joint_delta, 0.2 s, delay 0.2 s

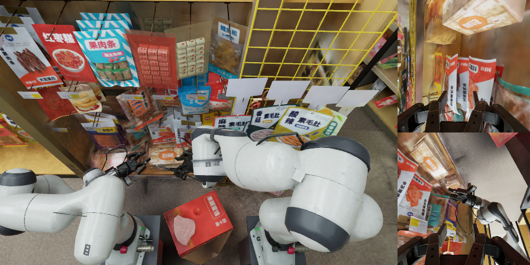R joints -5 -9 65 -153 144 157 34, 262 112 716, 25 70 -67, -94 34 0, 50. L joints -93 -88 148 -118 -47 129 -12, 425 302 448, 61 -80 -2, 79 60 -10, 50. Camera -152 18 1682, 51 -1 -86, 0 -100 1

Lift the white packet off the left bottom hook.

R489505507498513499478500 L507493499507477496492499
